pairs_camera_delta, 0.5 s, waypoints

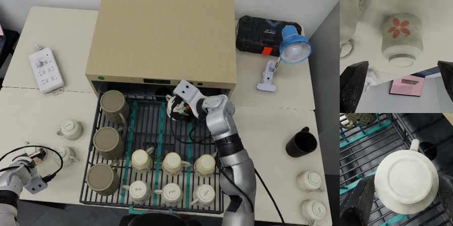R 26 -21 850, -60 -4 80, 53 -77 36, 64. L -446 142 894, -29 -11 95, -86 46 -21, 77. Camera 958, 0 -40 -92

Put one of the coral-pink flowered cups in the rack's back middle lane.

R: position x=-1 y=+15 z=+29 rotation rx=-0.2 ry=-0.2 rz=+0.0 grip=-18 | L: position x=-11 y=-6 z=+27 rotation rx=+1.1 ry=-0.4 rz=+0.2 grip=+1
